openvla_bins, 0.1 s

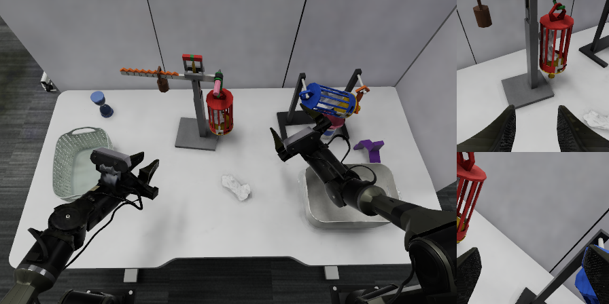R 152 -80 762, -43 -72 54, 75 -62 -23, 86. L -182 21 681, 41 -48 77, 89 41 -21, 33. Camera 857, 0 -46 -89

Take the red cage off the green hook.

118 126 133 122 116 124 224 128 128 128 128 128 128 88
